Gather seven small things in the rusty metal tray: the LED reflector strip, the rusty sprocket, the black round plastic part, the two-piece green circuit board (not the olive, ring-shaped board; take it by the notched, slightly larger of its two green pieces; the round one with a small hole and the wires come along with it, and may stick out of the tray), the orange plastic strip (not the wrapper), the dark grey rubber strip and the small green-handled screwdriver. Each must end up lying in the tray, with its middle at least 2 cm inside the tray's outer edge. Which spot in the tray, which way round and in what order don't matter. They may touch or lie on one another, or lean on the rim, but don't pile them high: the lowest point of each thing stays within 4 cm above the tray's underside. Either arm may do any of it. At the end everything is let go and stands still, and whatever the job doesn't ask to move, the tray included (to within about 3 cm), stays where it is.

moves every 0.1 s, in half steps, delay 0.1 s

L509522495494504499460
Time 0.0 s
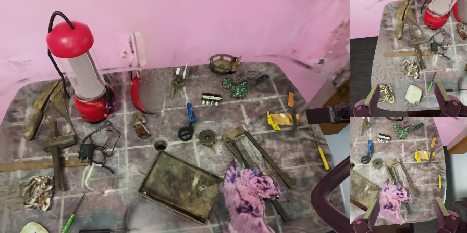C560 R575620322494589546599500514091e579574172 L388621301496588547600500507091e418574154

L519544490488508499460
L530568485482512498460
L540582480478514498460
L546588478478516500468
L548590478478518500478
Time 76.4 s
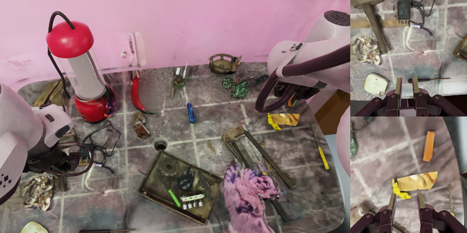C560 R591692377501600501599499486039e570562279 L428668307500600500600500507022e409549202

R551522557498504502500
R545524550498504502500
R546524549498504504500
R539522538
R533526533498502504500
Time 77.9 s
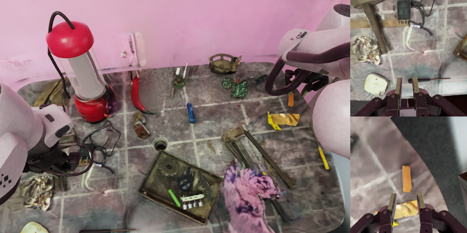C560 R606699392502600500597498477039e573575293 L428668307500600500600500507022e409549202

R505510509
R505510507
R505510507
R506510505
R504508504
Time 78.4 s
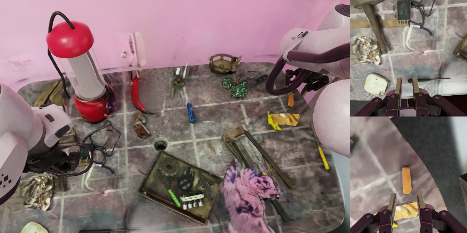C560 R607700392501600500597499478039e574576294 L428668307500600500600500507022e409549202

R500504504
hold
hold
hold
hold
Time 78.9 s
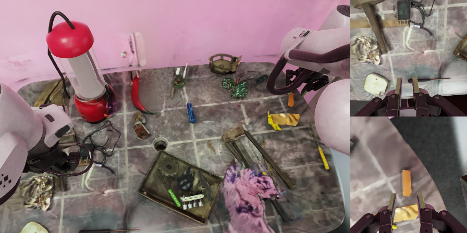C560 R607701393499600500598501479039e575577295 L428668307500600500600500507022e409549202

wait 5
R504512502502504498500
R505526507
R507542511504504498500
R509552515506504497500
R510548517506504497500
R508544517506502499500
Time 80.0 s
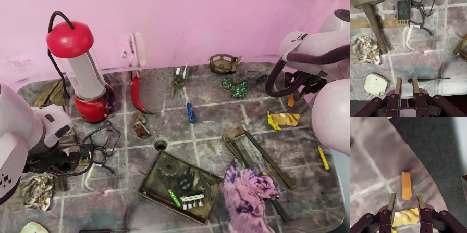C560 R607705393499600500597501477039e575579296 L428668307500600500600500507022e409549202

R504538516
R504528516
R504524516
R504522516
R504518516
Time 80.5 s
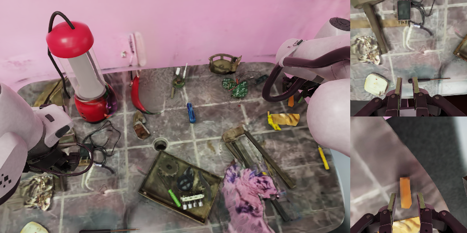C560 R608711393500600500597500476039e575582298 L428668307500600500600500507022e409549202

R505516515
R503514508502500498500
R502512502
R502510502500500500500
R502508502
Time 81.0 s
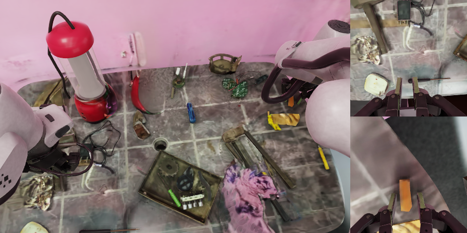C560 R608713393500600499597500476039e575583299 L428668307500600500600500507022e409549202

R502508504
R502506504
R502504504
R501504506
R501504506
R501504506
R502502504
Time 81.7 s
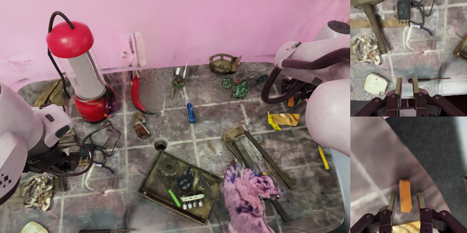C560 R607713393499600499597501476039e575583299 L428668307500600500600500507022e409549202

hold
hold
hold
hold
R502500500500500498461
R502502500500500498461
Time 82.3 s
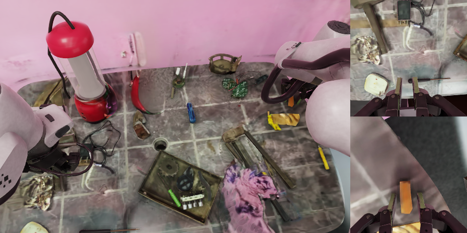C560 R607713393499600499597501476039e575584300 L428668307500600500600500507022e409549202

R502502500500500498464
R500504498500500498474
R500504496500500498482
R500506496500500498482
R500480496500500498482
R500456496
R487418487500498500490
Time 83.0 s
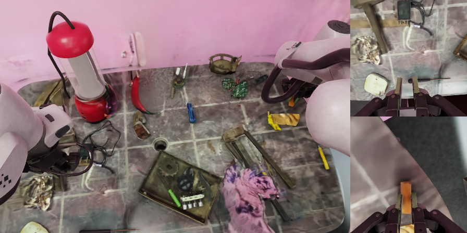C560 R608713394500600500597500476018e575583299 L428668307500600500600500507022e409549202

R472382477500496500490
R450380459
R430394435496496502490
R423418422494496501490
R418446412494496501490
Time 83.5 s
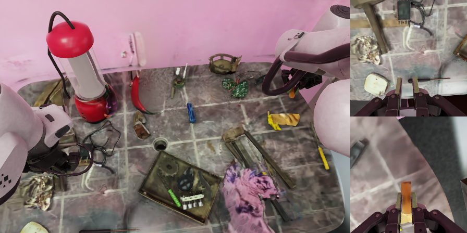C560 R602699394500600503598500481018e573576293 L428668307500600500600500507022e409549202

R418466408494496501490
R422476410496496502490
R422478412498496500490
R420480416500496500490
R419478418500496500490
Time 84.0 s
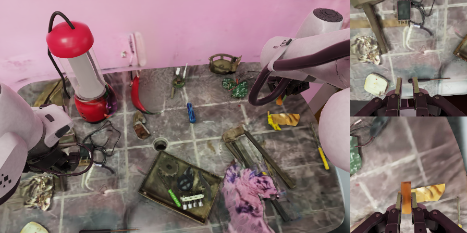C560 R587696383500600500599500485018e569567285 L428668307500600500600500507022e409549202

R417478418500496500490
R417478418500496500490
R421478420500496502490
R421480420500496502490
R421480420502496502490
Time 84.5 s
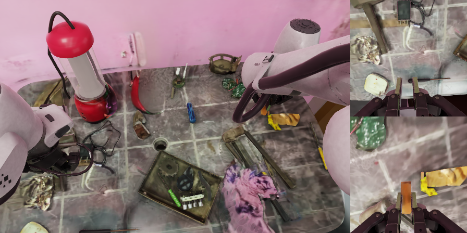C560 R572696373500600499600500490018e565562278 L428668307500600500600500507022e409549202

R423480422502496500490
R421480420502496500490
R421480420500496502490
R423480422500496502490
R425482423500496502490
